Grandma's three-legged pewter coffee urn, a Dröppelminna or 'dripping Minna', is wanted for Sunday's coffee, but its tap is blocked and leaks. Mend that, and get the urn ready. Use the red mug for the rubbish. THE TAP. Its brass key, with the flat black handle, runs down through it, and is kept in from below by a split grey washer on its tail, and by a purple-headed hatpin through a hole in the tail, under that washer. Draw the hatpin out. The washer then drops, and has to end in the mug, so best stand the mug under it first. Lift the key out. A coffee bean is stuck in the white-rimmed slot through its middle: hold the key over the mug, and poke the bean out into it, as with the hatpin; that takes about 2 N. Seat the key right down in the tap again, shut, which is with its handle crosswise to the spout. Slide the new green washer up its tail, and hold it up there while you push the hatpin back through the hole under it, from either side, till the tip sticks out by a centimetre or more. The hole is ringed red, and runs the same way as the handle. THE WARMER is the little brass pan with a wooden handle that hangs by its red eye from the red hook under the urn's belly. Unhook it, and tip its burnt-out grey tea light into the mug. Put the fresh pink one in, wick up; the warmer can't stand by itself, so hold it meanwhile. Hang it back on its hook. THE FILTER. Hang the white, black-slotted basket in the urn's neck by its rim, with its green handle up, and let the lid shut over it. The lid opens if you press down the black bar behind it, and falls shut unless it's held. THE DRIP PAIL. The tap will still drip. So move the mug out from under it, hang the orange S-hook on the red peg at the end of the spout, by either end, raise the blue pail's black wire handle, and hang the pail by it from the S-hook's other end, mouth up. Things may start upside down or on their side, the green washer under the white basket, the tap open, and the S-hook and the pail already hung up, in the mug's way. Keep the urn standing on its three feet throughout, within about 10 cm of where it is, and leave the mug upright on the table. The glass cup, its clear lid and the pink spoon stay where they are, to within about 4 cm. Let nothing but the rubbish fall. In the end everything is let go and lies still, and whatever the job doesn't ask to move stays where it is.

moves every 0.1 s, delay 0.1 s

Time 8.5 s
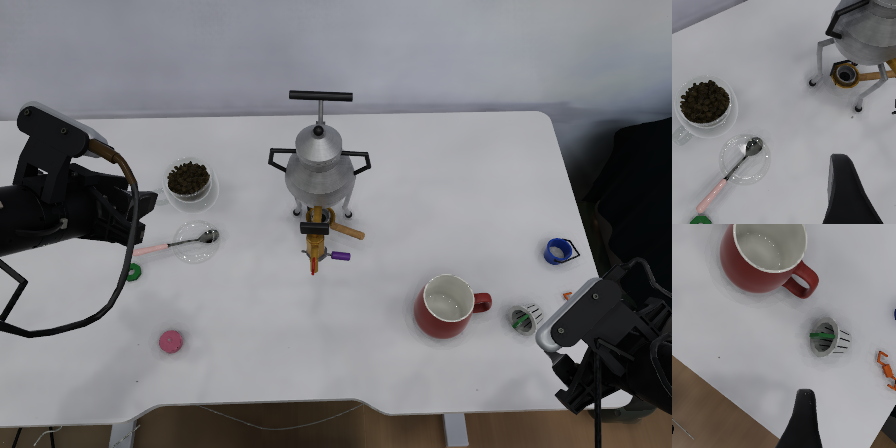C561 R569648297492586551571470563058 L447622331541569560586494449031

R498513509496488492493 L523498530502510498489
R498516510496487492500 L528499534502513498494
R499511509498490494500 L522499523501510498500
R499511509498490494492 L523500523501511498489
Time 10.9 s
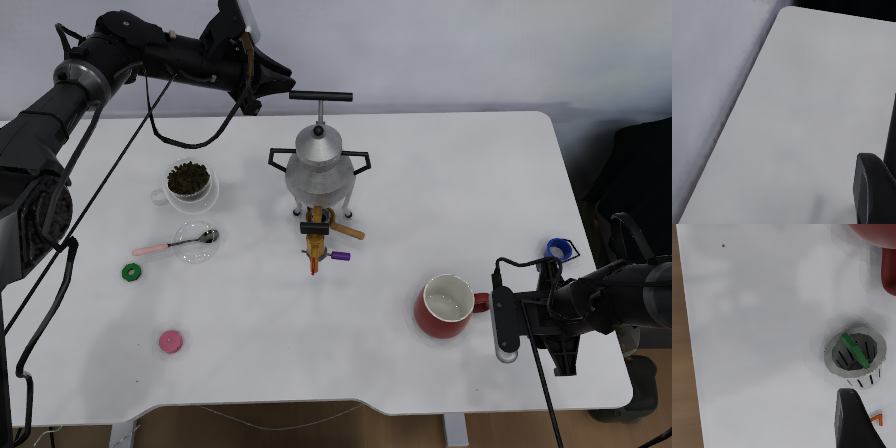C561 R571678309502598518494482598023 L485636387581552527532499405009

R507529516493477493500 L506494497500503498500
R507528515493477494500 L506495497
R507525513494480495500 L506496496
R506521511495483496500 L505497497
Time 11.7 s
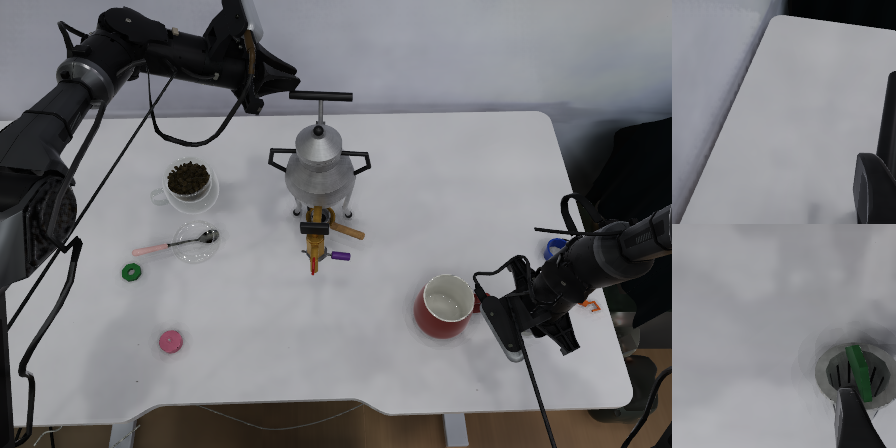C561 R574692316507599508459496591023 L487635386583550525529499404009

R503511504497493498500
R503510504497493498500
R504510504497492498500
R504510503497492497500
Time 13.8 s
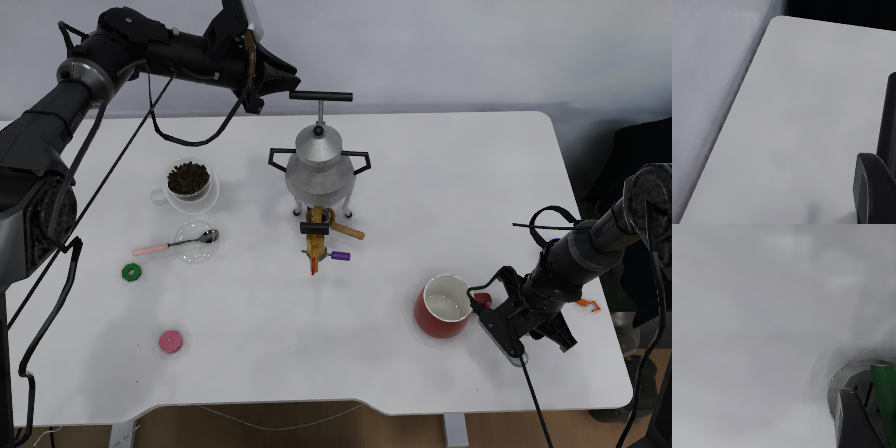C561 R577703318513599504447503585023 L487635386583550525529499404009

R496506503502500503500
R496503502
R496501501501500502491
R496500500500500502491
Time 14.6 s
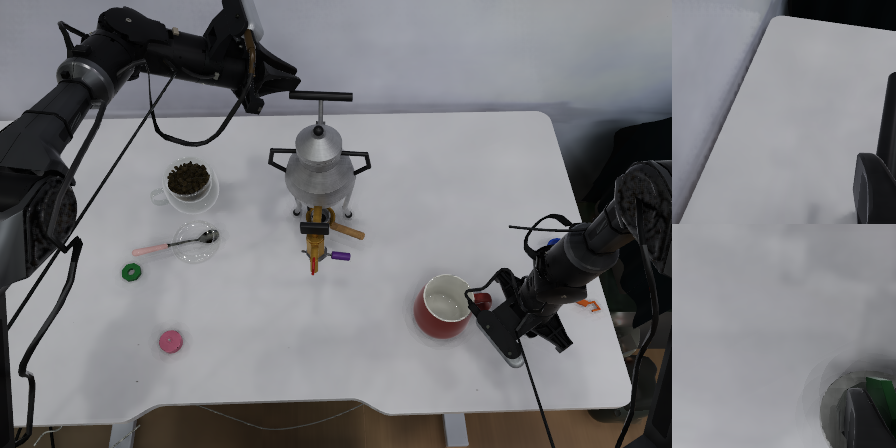C561 R577705319511599506446501584014 L487635386583550525529499404009

R499500499500500501485
R500500499500500500485
hold
hold
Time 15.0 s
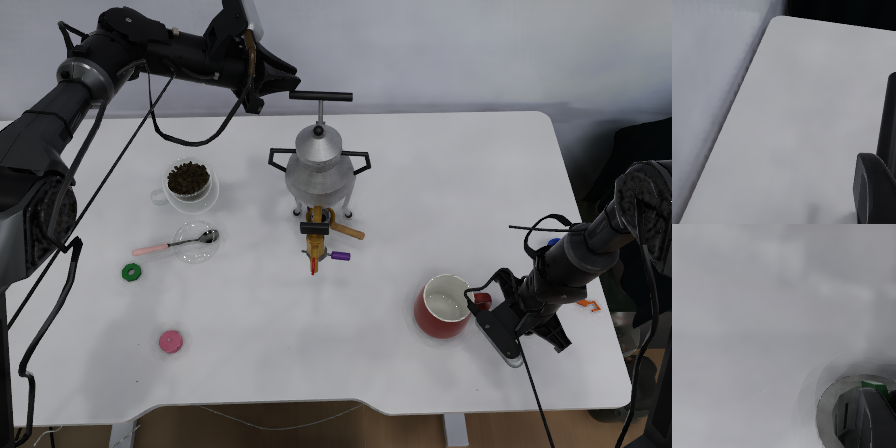C561 R576705319510599506446501584004 L487635386583550525529499404009

hold
hold
hold
R500496500 L501507498
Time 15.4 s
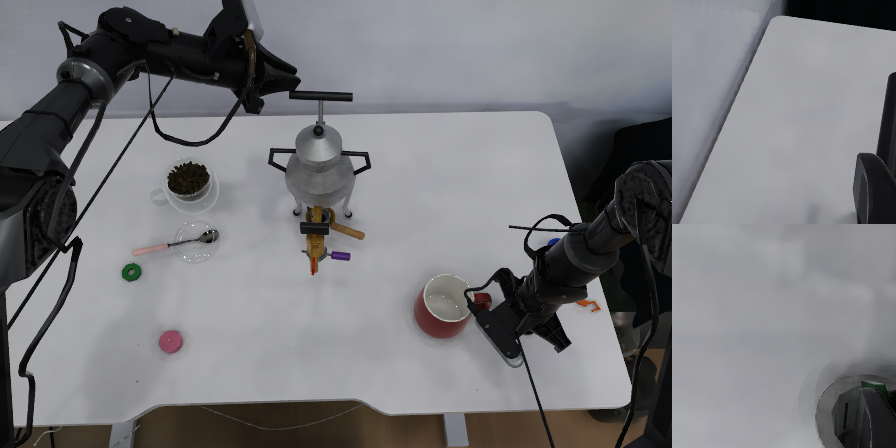C561 R576705319510599506446501584004 L487635386583550525529499404009

R500492500 L502513496501500500500
R500482501 L502514499
R500472502 L501511503
R497468511506505503496 L500507508
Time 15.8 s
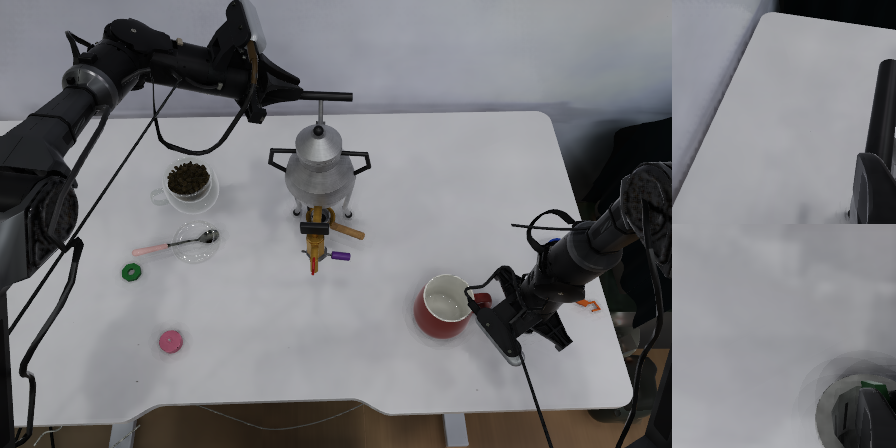C561 R576702319509599506446500584004 L488638384584550523528497404009

R495469518510511505496 L500507509
R492470523513516507496 L499508510
R488471526515517508496 L499510511
R481470527515518510496 L499513510
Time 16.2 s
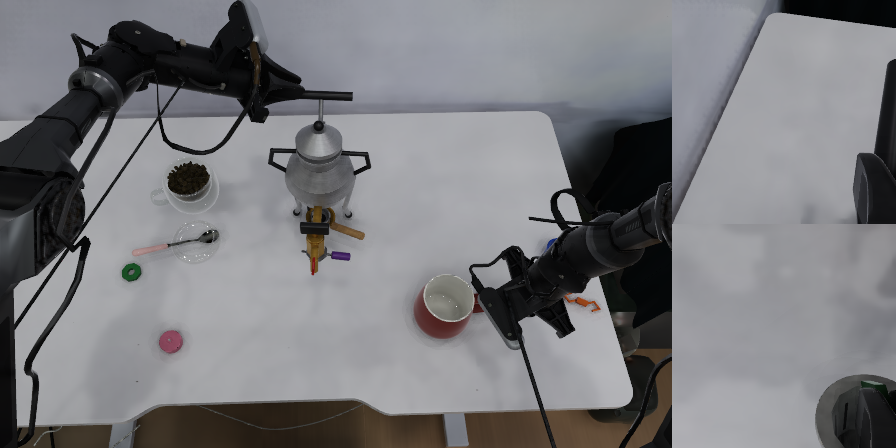C561 R574693324506599515456489589004 L489639386584549524528498404009

R475470526515519512496 L498515509
R468471523514516513496 L498516507
R464472520513517515496 L498517506
R472479514509513512496 L497514505
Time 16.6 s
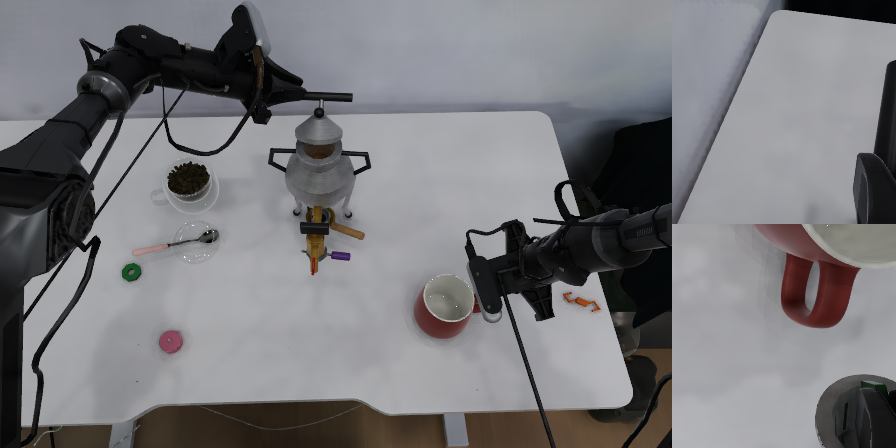C561 R567685332499596529476471593004 L489643388584549524528498404009

R471480511508512512496 L497513504
R467478511508512513496 L497513504
R471480510507511512496 L497512503
R468478510507511513496 L497513502
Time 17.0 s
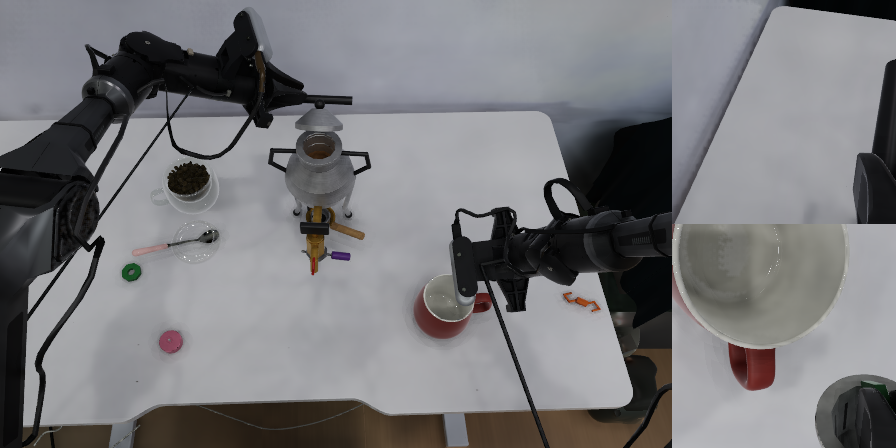C561 R558680335492593537492463592004 L489645389584549524529498404009

R465475510507512515496 L496513502
R468477510507511514496 L496512501
R466475511507511515496 L496513501
R464472512507512516496 L496514500
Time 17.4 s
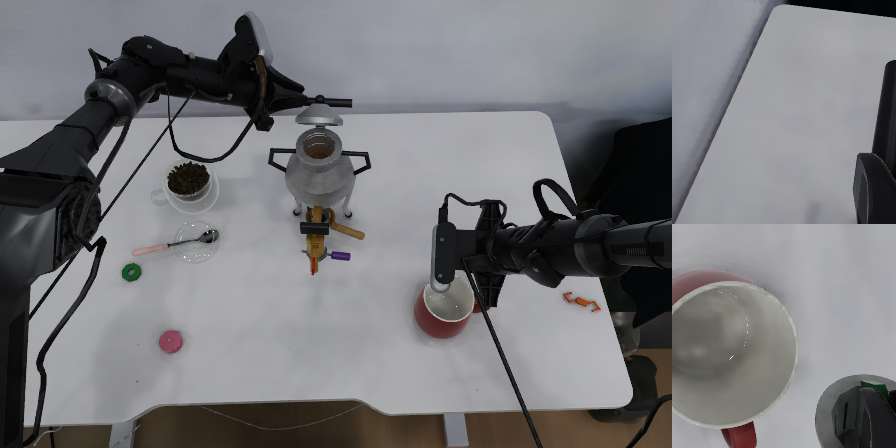C561 R548675336484589542508458591004 L489647389584549524528499404009

R468474511506510514496 L496514500
R467471513507510516496 L496512500
R464469514507511518496 L496509500
R468472513506509516496 L496508501
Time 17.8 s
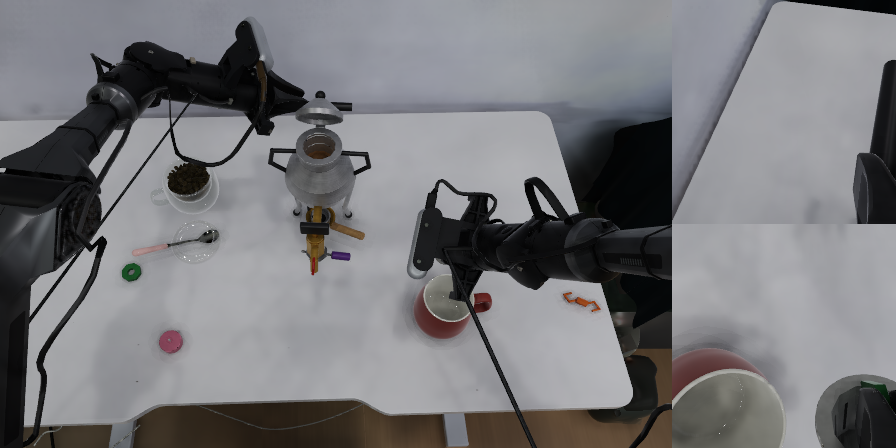C561 R539669338477585547523458587004 L489649389584549524529499404009

R466469513506510517496 L496507501
R464466514506510519496 L496506501
R469469513505509517496 L497506501
R468467513505509518496 L497504501
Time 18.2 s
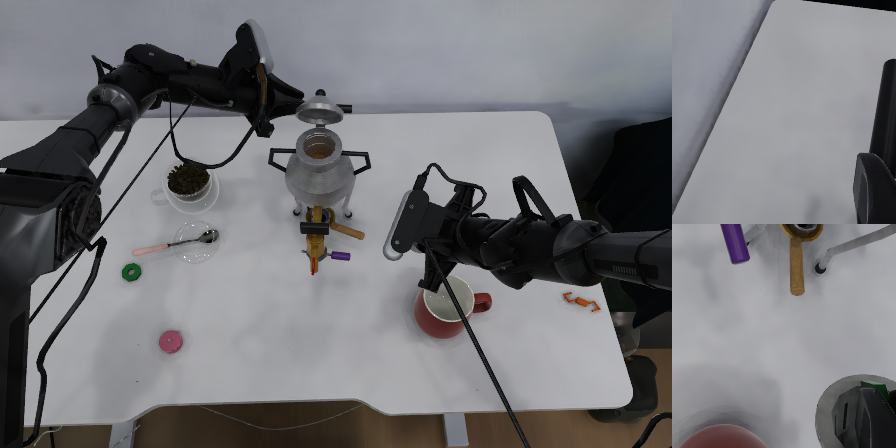C561 R529663340469579553539460583004 L489650389584549524529499404009

R466465514505509519496 L498502501
R470468512505507517496 L498501501
R469466513505508518496 L498500501
R466463514505509520496
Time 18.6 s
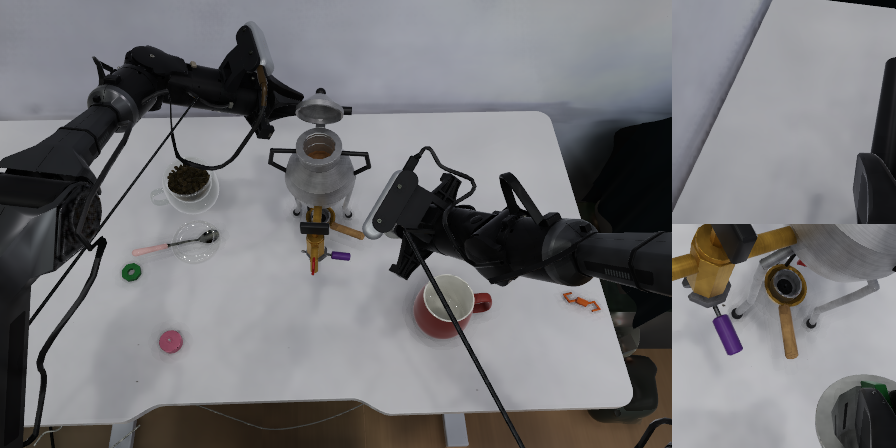C561 R521657342462573557552465578004 L489650389583550525529499404009

R471467513504507517496
R470465514504508519496
R468463514504508521496
R472468512504507518496
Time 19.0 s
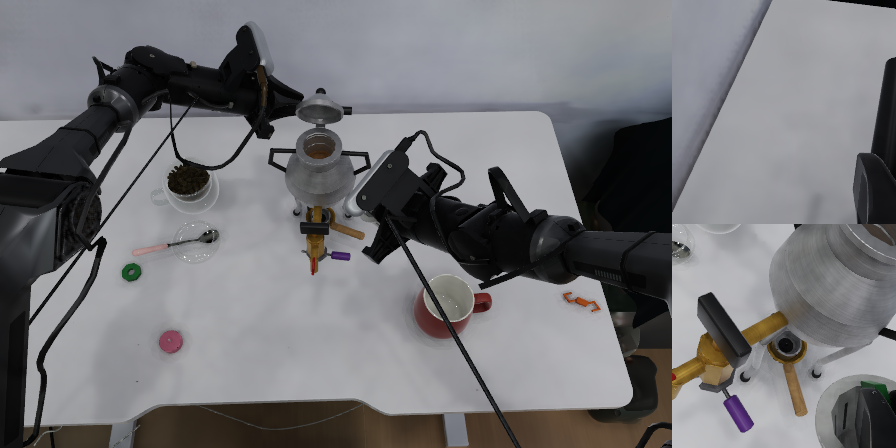C561 R512649345456565562564474573004 L489651389583550525529499404009

R473470513504507518496
R474473513503507517496
R474475513502506517496
R481480510502504512496
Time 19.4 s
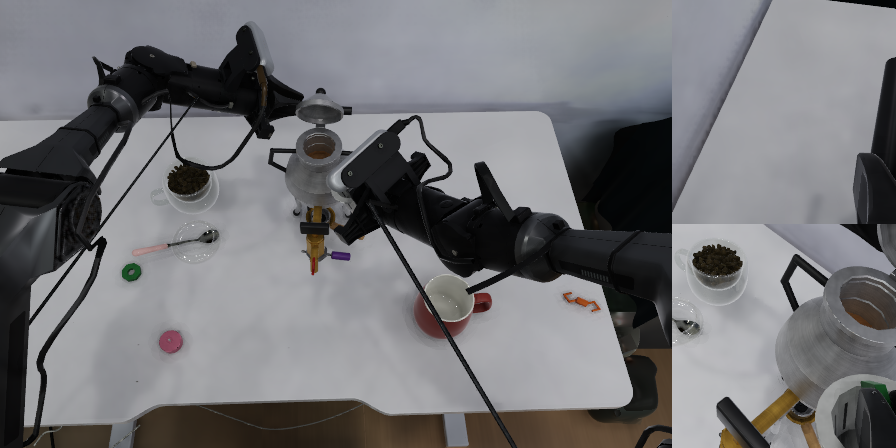C561 R504642348450555567573485567004 L489651389583550525529499404009

R484483510502504510496
R484484510502504510496
R484484510503503510496
R486485509503503509496
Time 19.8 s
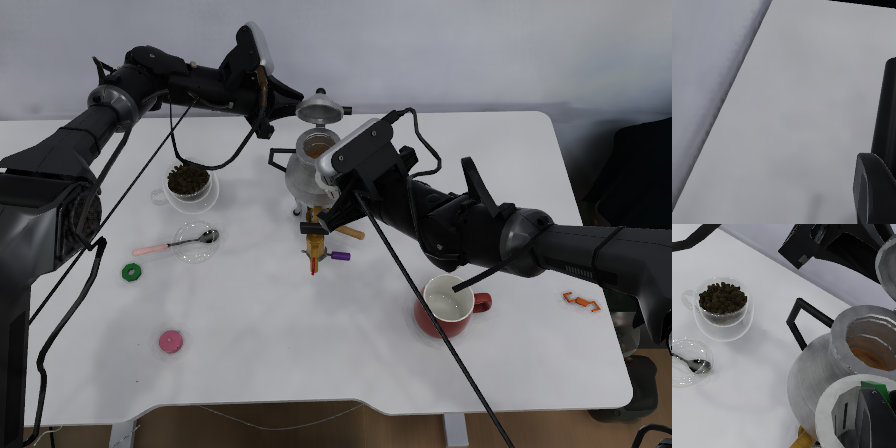C561 R500639351448550569577492564004 L489651389583550525529499404009

R488486508502503508496
R488486507502502507496
R488486507502502507496
R488486507503502507496
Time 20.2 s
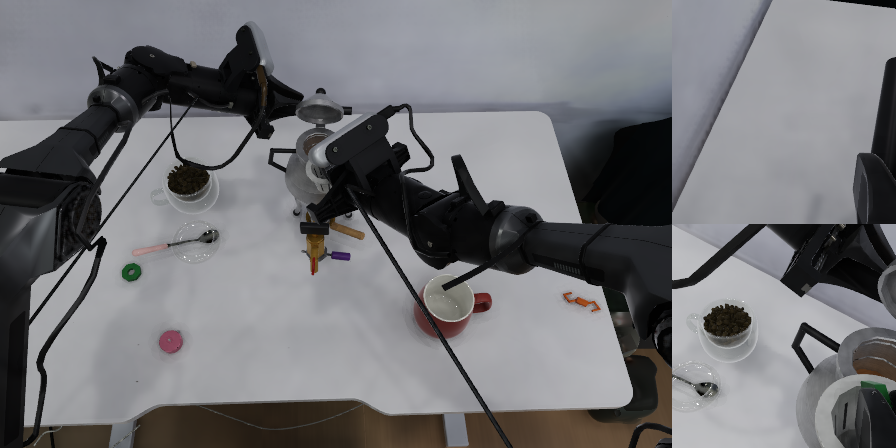C561 R497638352447547570578496562004 L489651389583550525529499404009

R490487506503502506496
R493488505502502505496
R494489504502501504496
R495490504502501503496
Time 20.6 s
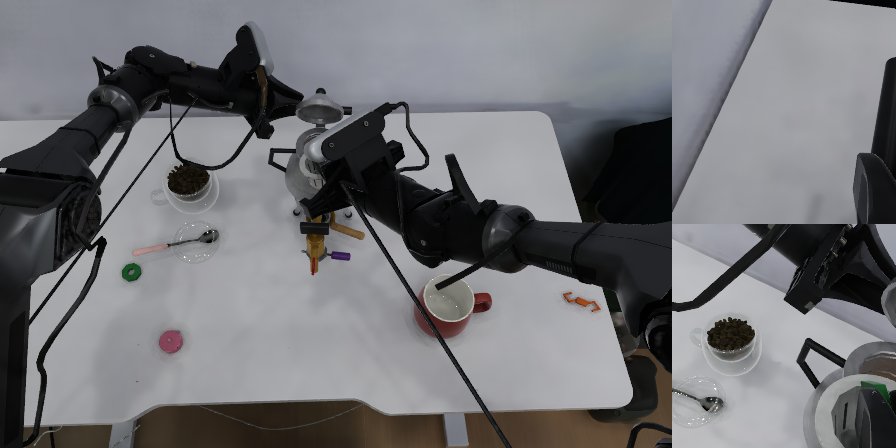C561 R495637353446545571579498561004 L489651389583550525529499404009

R495491503502501503496
R495491503502501503496
R495491503502500503496
R497493503
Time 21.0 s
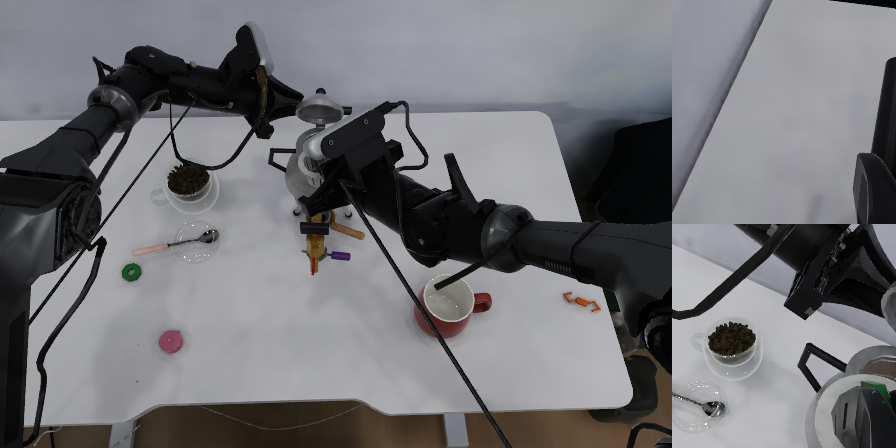C561 R495636354446544572580500560004 L489651389583550525529499404009

R498495502
R499498501
hold
hold
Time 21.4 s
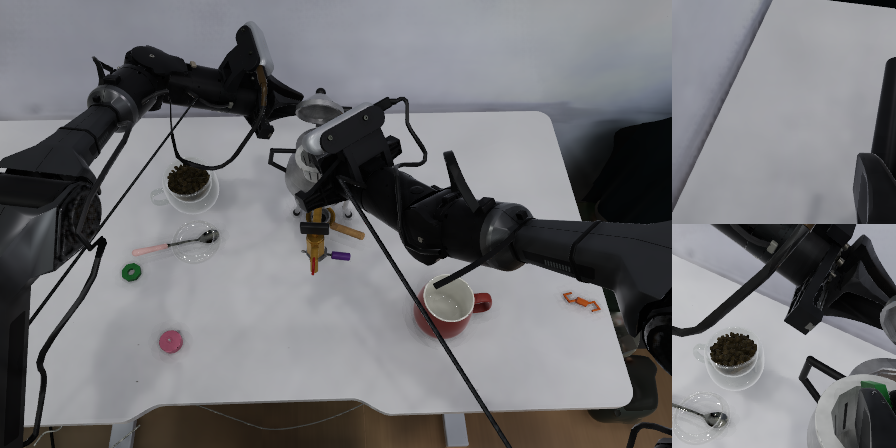C561 R494634354446542573580501560004 L489651389583550525529499404009

hold
hold
hold
R502500513
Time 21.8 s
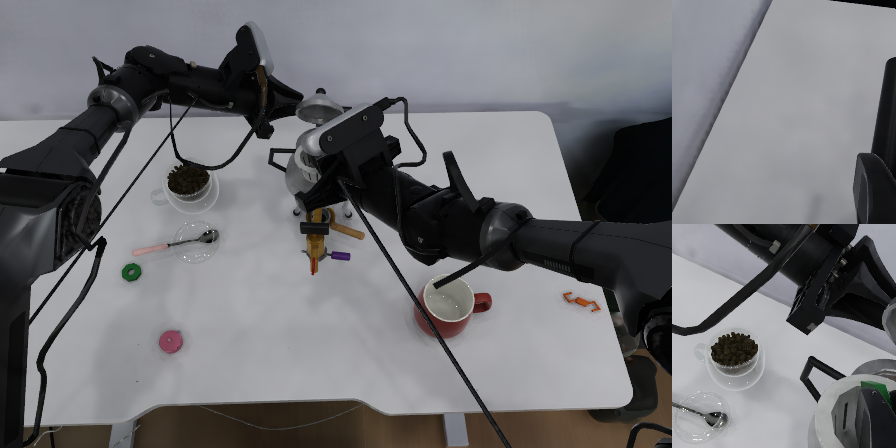C561 R494634354445542572580500560004 L489651389583550525529499404009

R503500526501501501496
R504500535502501501496
R505502537
R504503523
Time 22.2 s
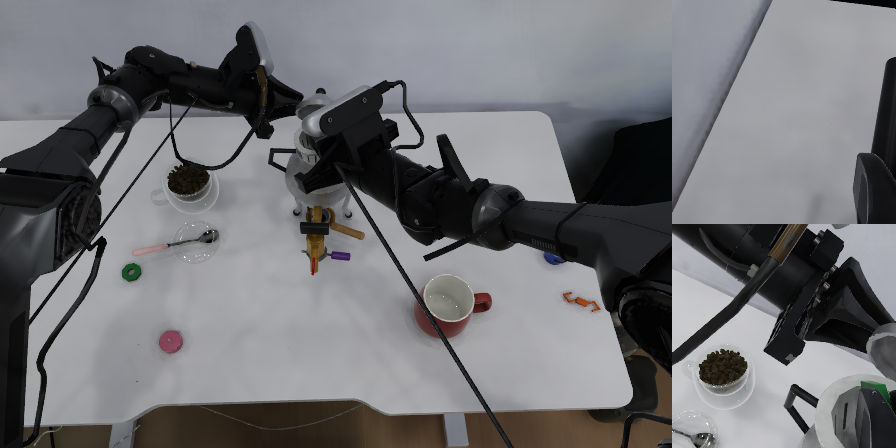C561 R494634363445539574580500560004 L489651389583550525529499404009

R503505513
R503507508
R502508505
R503508502
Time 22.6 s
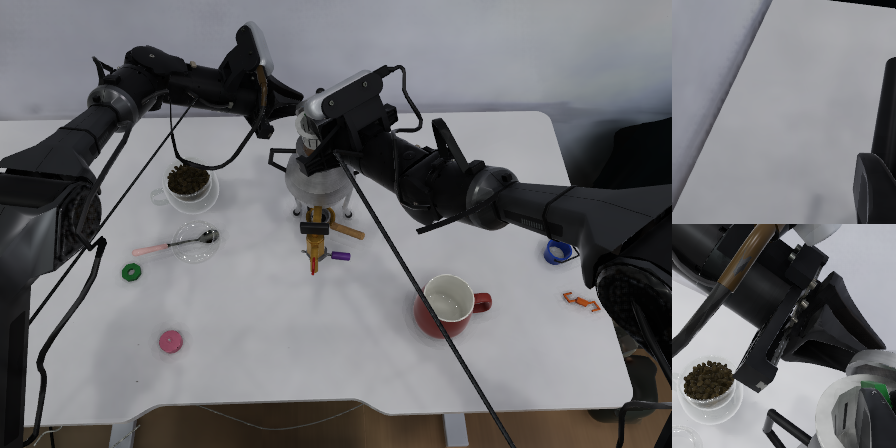C561 R494634368445538574580500560004 L489651389583550525529499404009

R503509501
R503509501
R503511501
R503512501
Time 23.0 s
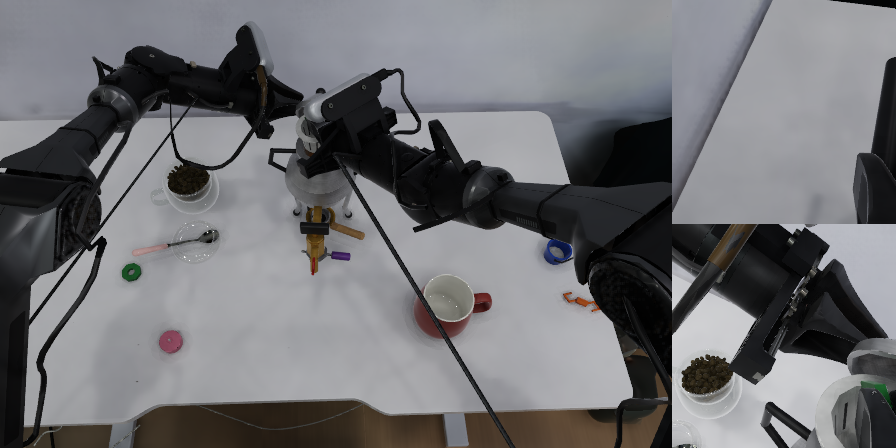C561 R494637368445540573580500560004 L489651389583550525529499404009

R503515500
R503517500
R503517499
R503515499
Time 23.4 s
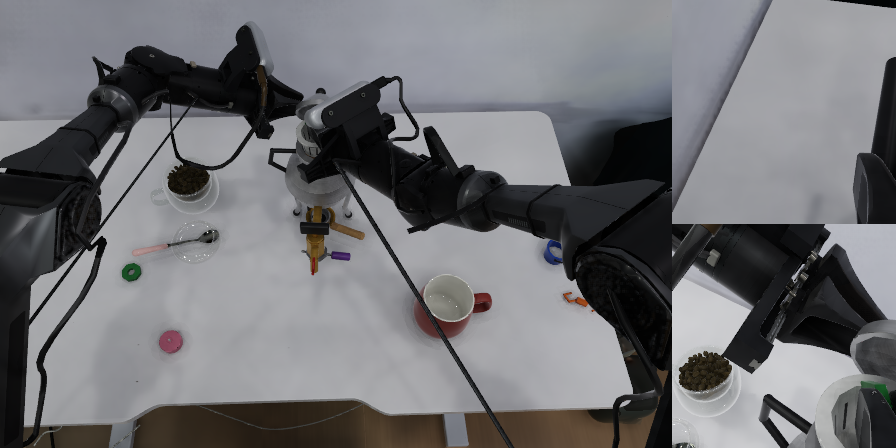C561 R494640369445539573580500560004 L489651389583550525529499404009

R503513499
R503513499
R502512499
R502512499
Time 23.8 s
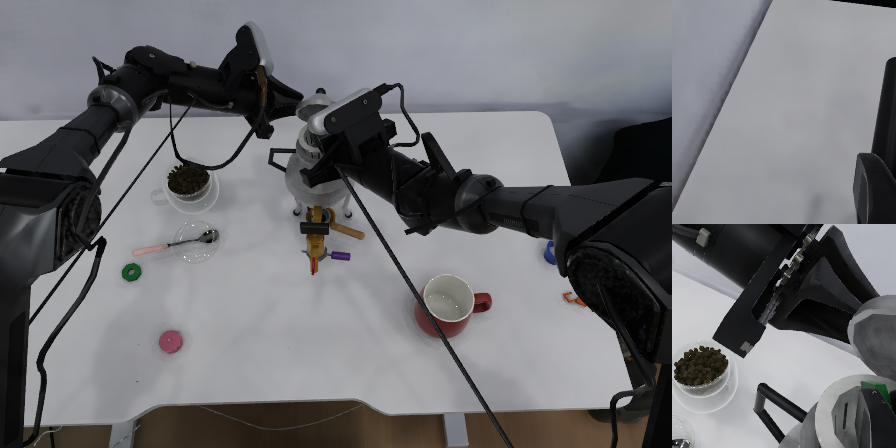C561 R494643369445539574580500560004 L489651389583550525529499404009

R502513499
R501512499
R501510498
R500508498
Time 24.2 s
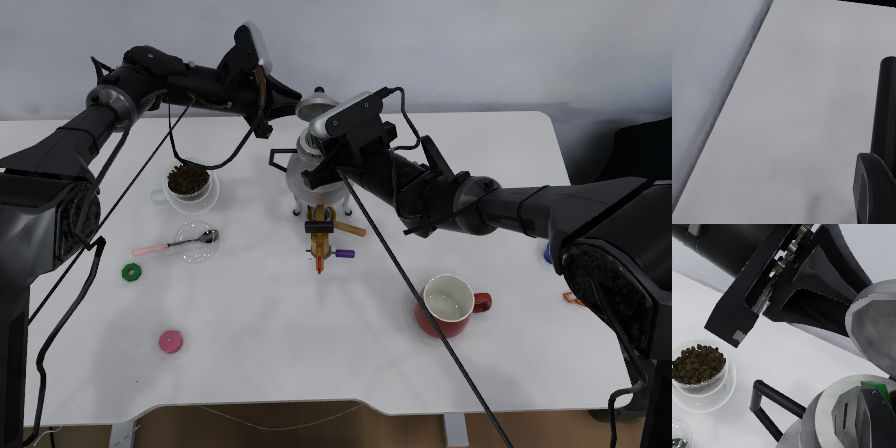C561 R495644369445539574580500560004 L488651389583550525529499404009

R500507497
R500507497
R500507497
R500506498
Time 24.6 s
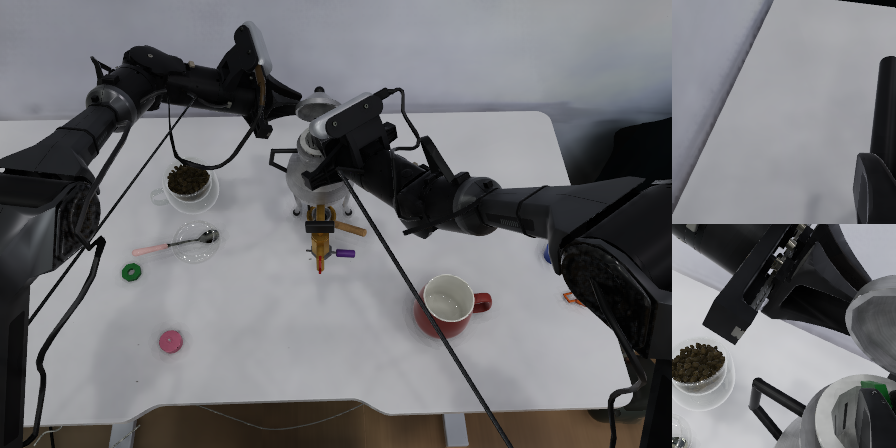C561 R495645369445539574580500559004 L488651389583550525529499404009

R500504498
R499500498
hold
hold
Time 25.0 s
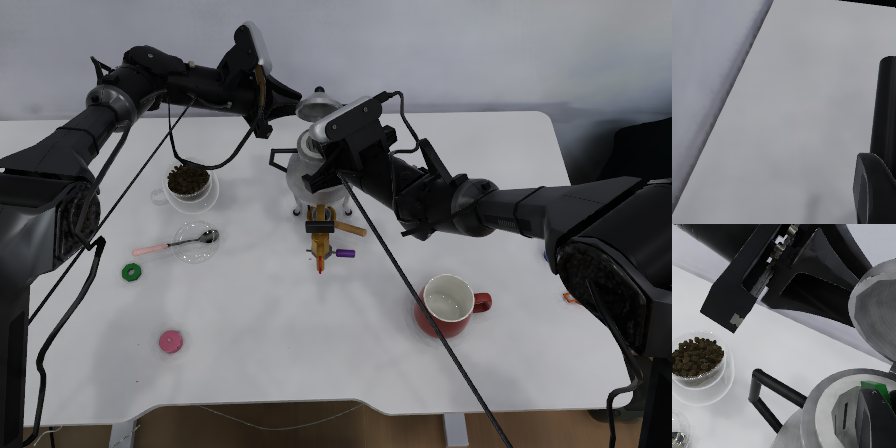C561 R495646369446540574580500559004 L488651389583550525529499404009

R500500499500499500515
R500500499500500500515
R500500500500500500510
hold
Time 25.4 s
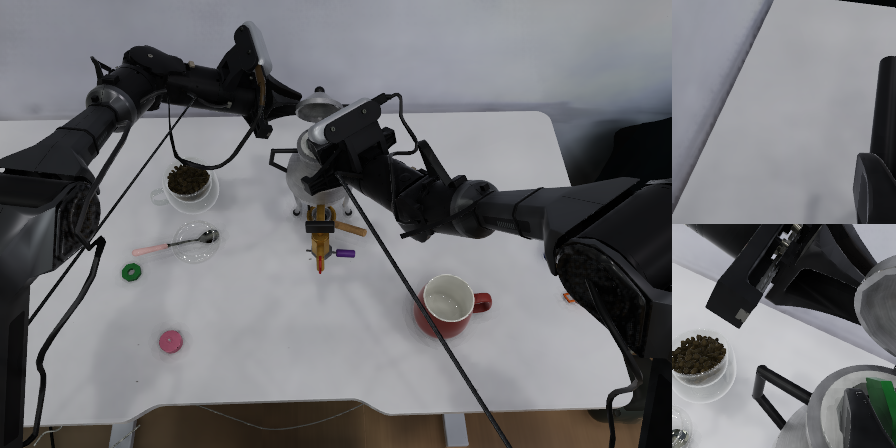C561 R495647368445540573580500560017 L488651389583550525529499404009

R509490493
R516482483
R516477472
R512476466
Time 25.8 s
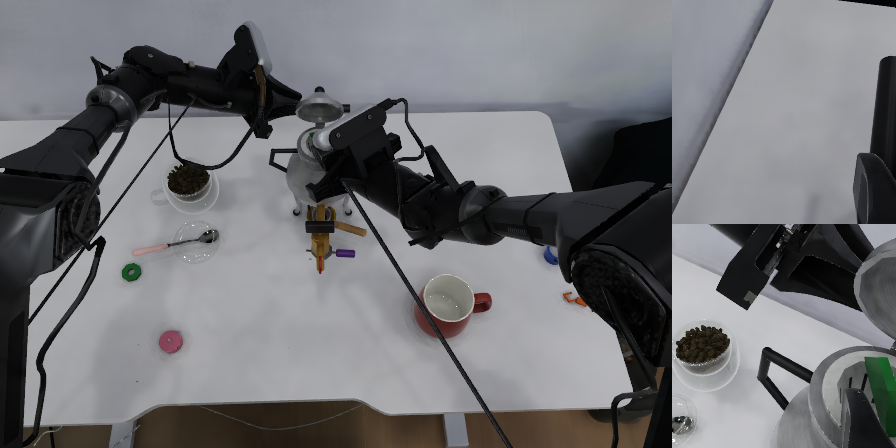C561 R497645364445542573580500560018 L488651389583550525529499404009

R506482474
R505483472501501502500
R506482468
R506484474
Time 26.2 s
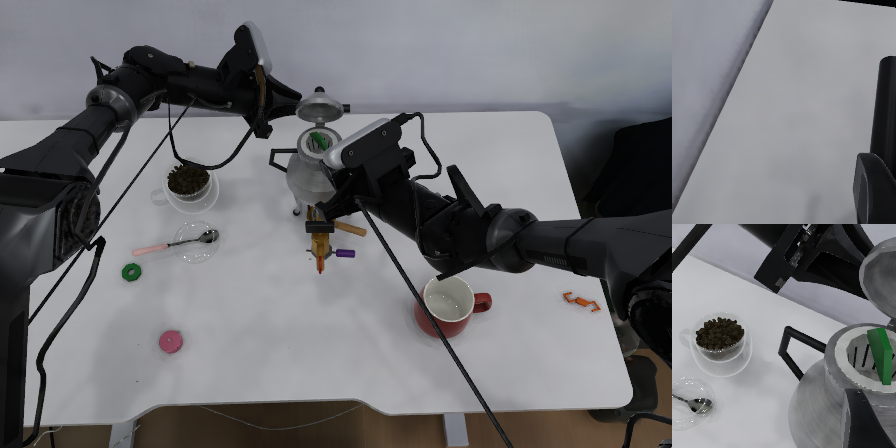C561 R500641354445542573580500560018 L488651389583550525529499404009

R506499485503496498500 L499495501501498500500
R508514493504490496500 L498490502501495501500
R510525495505485495500 L499484502501496501500
R512532496504482494500 L500477502502498500500
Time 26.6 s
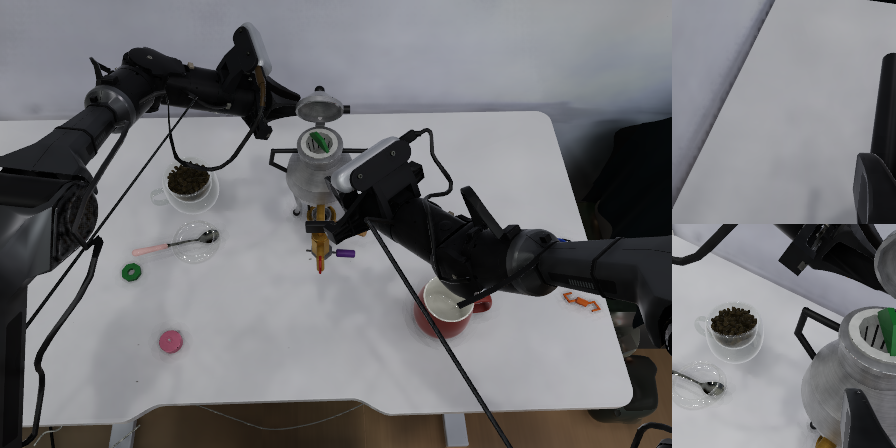C561 R502641348442541570576496565018 L487650389582551527531499405009

R512536494503480494505 L501476499
R513536493502479494505 L501476497
R511536491502478495500 L501477494
R510535490502478495500 L501479492
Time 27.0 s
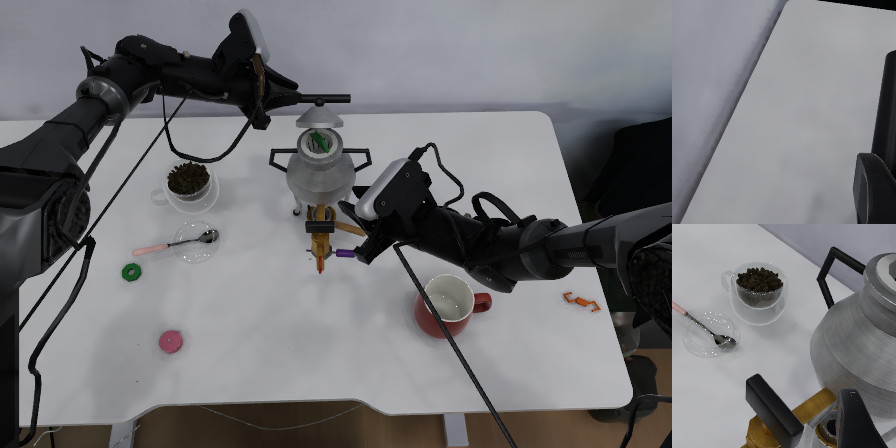C561 R506653346430543557559489580022 L487645389581550529533501405009

R506535488501478495500 L501482491
R503533489502478496500 L501485491
R501533489502478496500 L501485491
R501534489502478496500 L501484493
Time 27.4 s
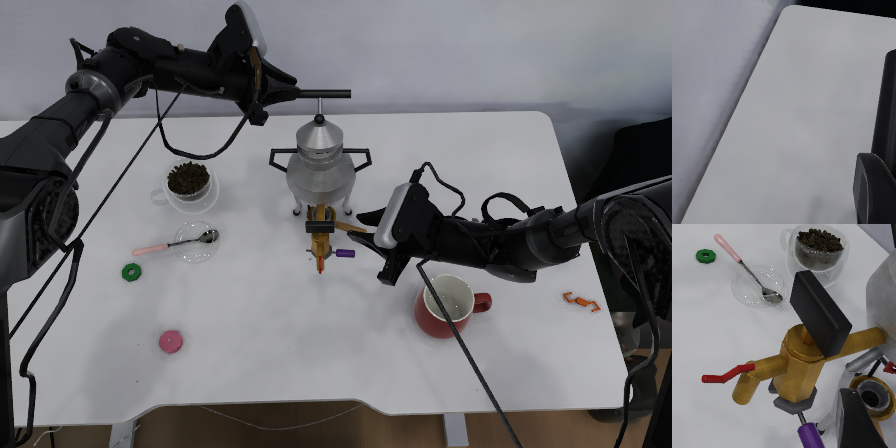C561 R508665342421547539537486592022 L487640387581550528532501405009

R500537491503477495500 L495477494
R499540492503477495500 L489469494500501499500
R500527496502485497500 L482479496500496505500
R501513498502492499500 L478493498500492512500
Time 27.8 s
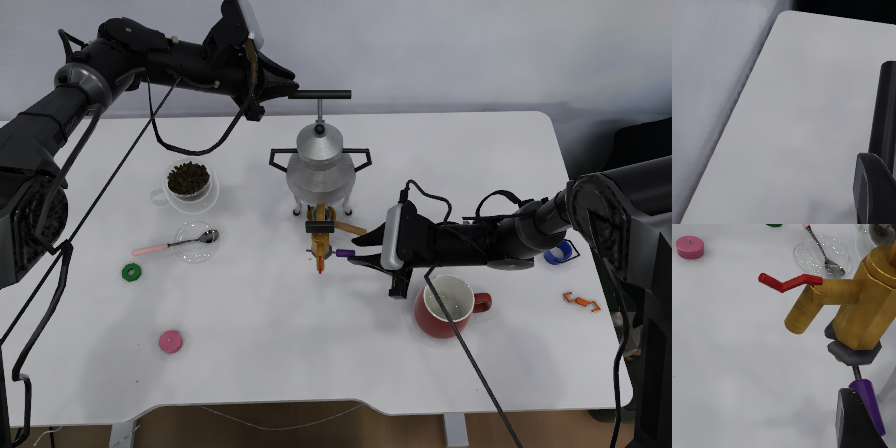C561 R508678338416550519512484598022 L486635385581551528532501405009

R501503501 L476506501501487517500
R501500503 L476513504502485519500
R502500504 L480516504503485519505
R502500504 L482517504503485518505
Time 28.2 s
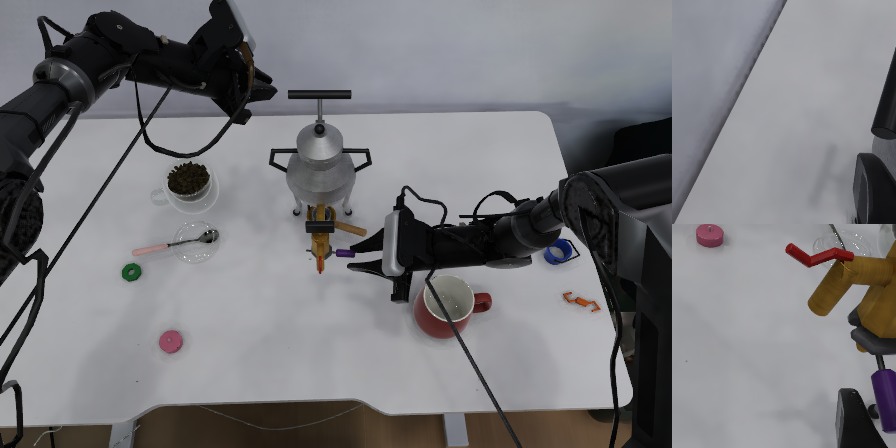C561 R507679337415550515508483598022 L478638384566565536542508410010

R502501503 L482519505504485518506
L481521506505485517500
L479524507507485517505
L478526507508485517500
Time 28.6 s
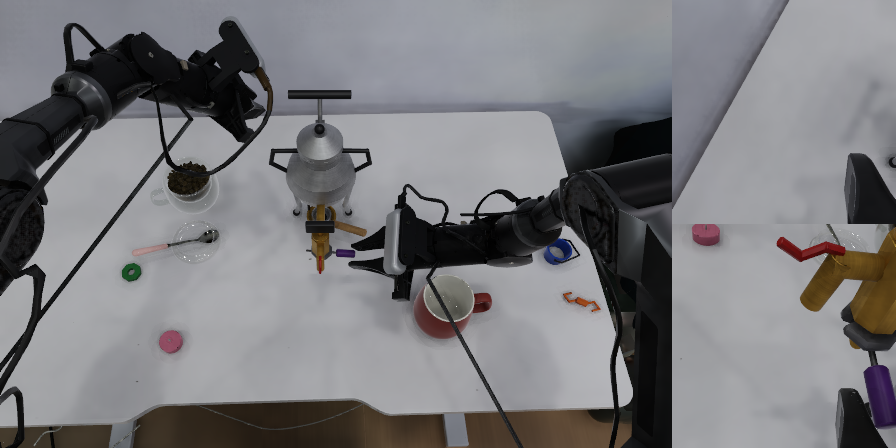C561 R508680338415550516508483598022 L471648384544577546552520417018

L478528505509487515505
L479528503510489512500
L487517503508493507500
L491517499508496503500
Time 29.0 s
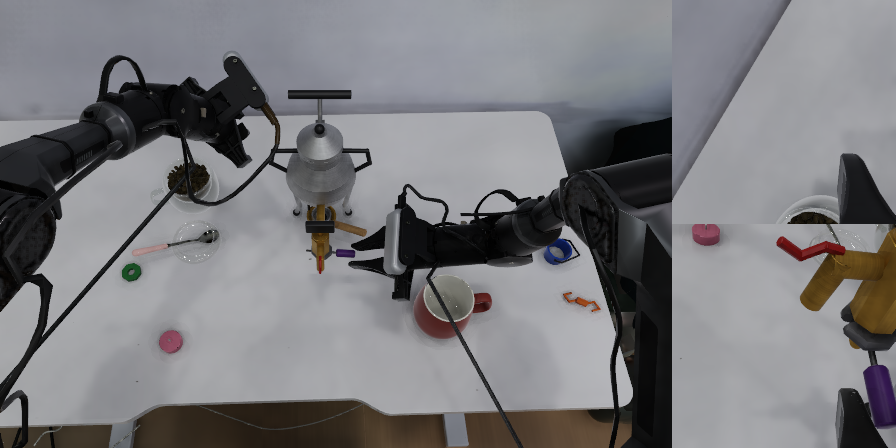C561 R508680338415550516508483598022 L463659384522580556557536426023

L494521494508499502500
L500527484507503498507
L506527478506507495507
L509517484504507494500
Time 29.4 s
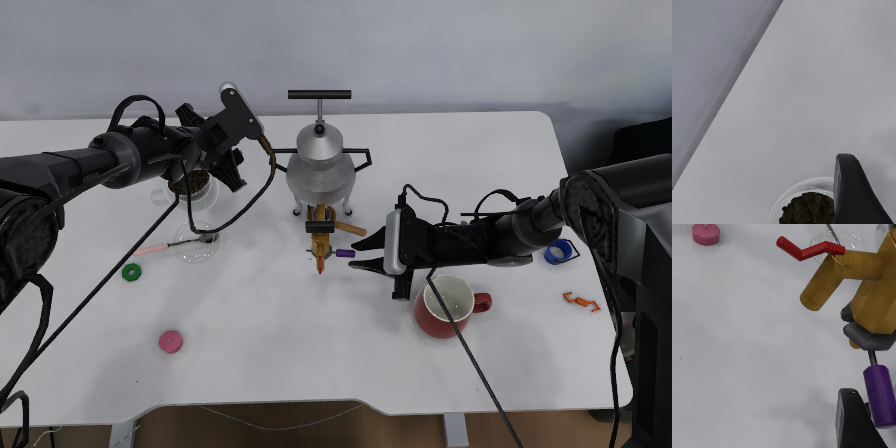C561 R508680338415550516508483598022 L460668380519577561557542429028

L512513482502509491500
L515512477500512488500
L514511478499511488500
L514511474497512487507
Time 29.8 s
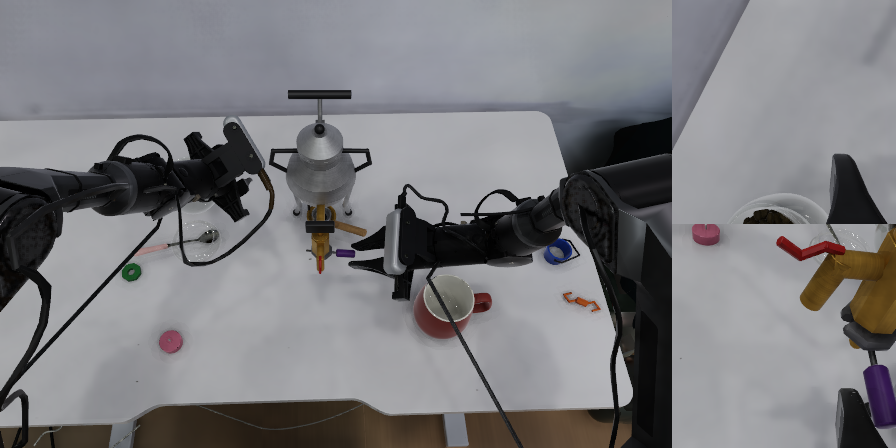C561 R508680338415550516508483598022 L464674372532574560551540424029

L516512470496514486507
L517511466494516484505
L518511464493518484500
L518508465493518483500
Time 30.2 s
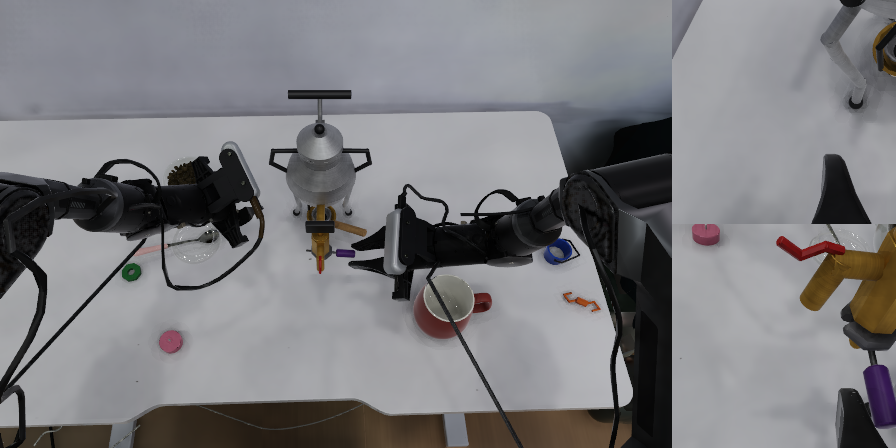C561 R508680338415550516508483598022 L469678363551570550543529415037

L517506466493518483500
L517504467492518483500
L518503467492518484500
L519501470492517485500
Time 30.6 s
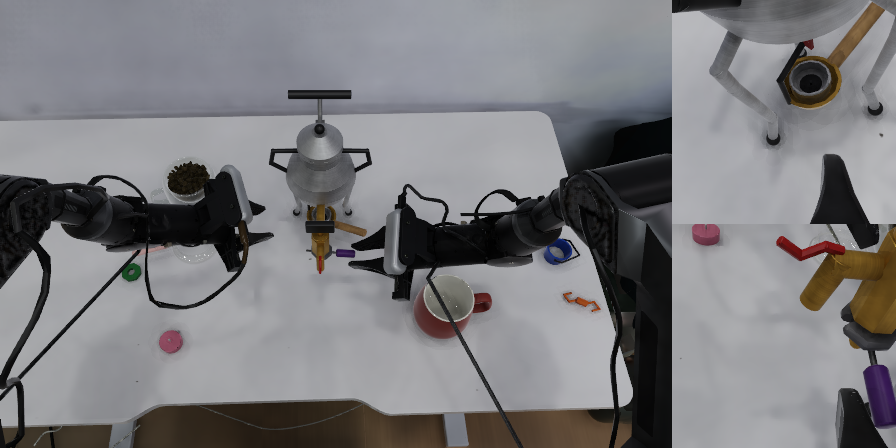C561 R508680338415550516508483598022 L474681352571562532529515406038

L518499477493515486500
L515497483495512488500
L514497488496509490500
L512496492497507492500
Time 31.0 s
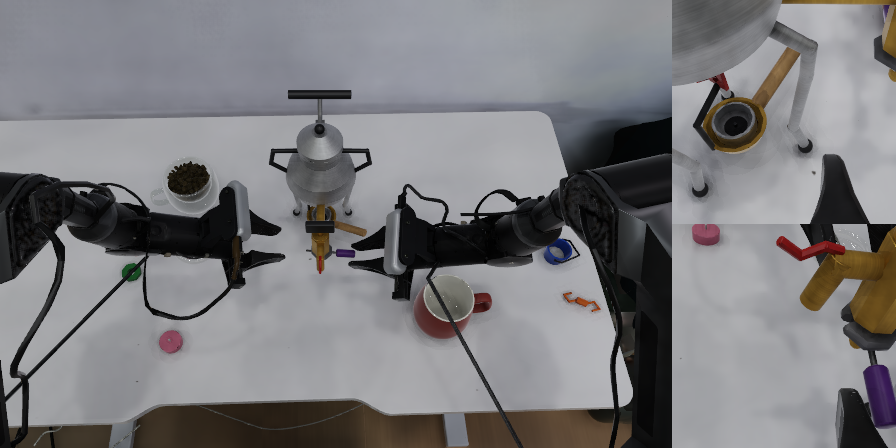C561 R508680338415550516508483598022 L480682344583553516515506401038

L511496495497506493500
L510496496497505493500
L510497495497505494500
L510497494497505494500
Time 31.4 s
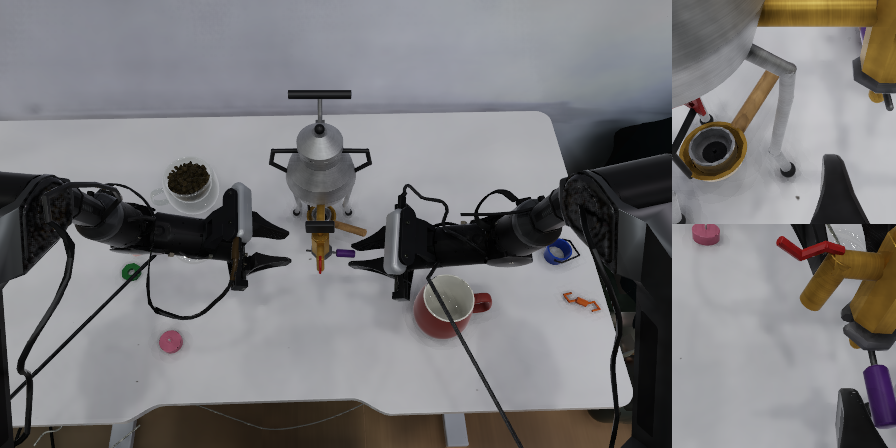C561 R508680338415550516508483598022 L483682342587548510510502401038

L511497494498506495500
L509497495498504496500
L507496496499503497500
L504496498499502498500
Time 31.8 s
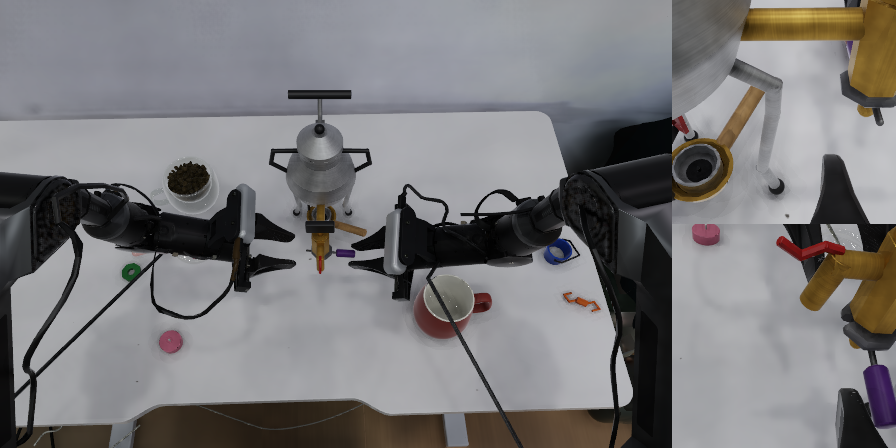C561 R508680338415550516508483598022 L485682341589545505506500400038

L504497498
L503497499
L503497499
L503497499
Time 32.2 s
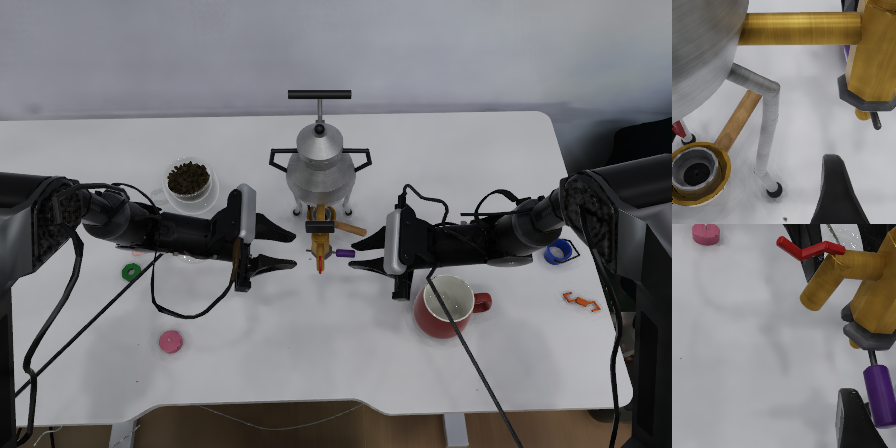C561 R508680338415550516508483598022 L485682341589545504505500400038

L502498499
hold
hold
hold
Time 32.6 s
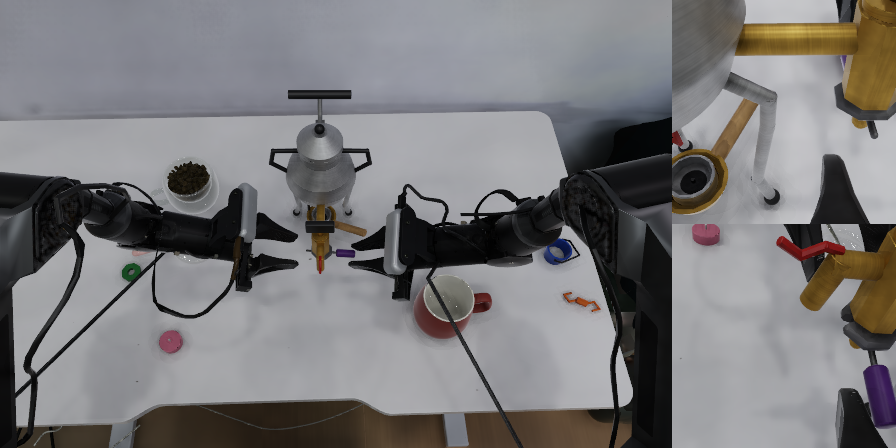C561 R508680338415550516508483598022 L486681341590544504504499400038

hold
R493505504500498500500 L510500500
R487510509500496500500 L519500500
R487510508500497500500 L527500500
R489508504 L528501502
R493505500 L520502504
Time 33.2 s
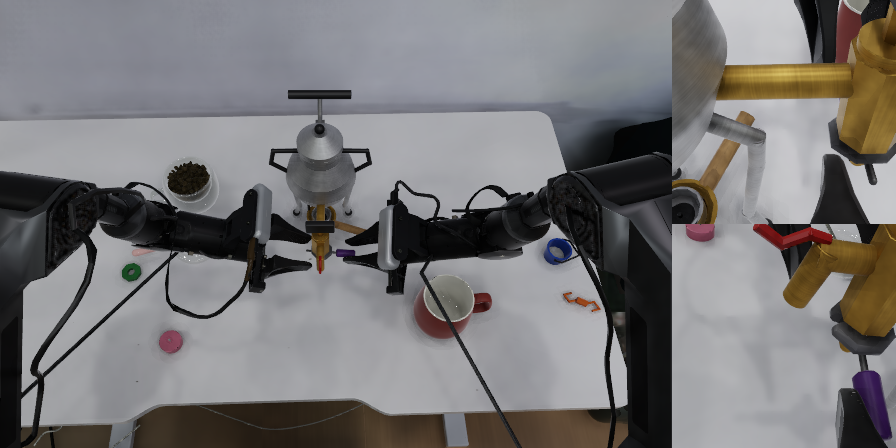C561 R505682341414549514505481598022 L492680340590543502502500400038

R496503500 L513502505
R498502499 L506503504
R498501499 L502503503
R498501499 L500503503
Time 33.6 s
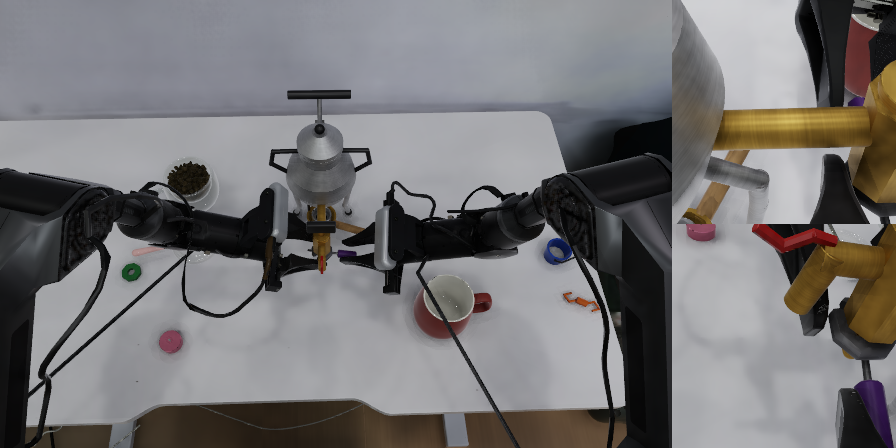C561 R505683342414549514504481598022 L497680340590543502502500400038

R499502499 L499503503
R499501499 L499502503
L499502503
L499502503
